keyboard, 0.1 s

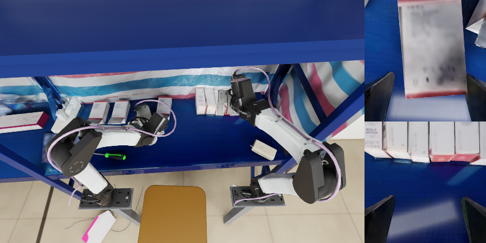R 208 682 532, -2 65 76, 100 -1 3, 87. L -175 809 496, -27 60 75, 94 -1 35, 87. Camera 848, -1 83 56, 100 1 0

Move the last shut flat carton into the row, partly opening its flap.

L> a7 f1 s3 e3
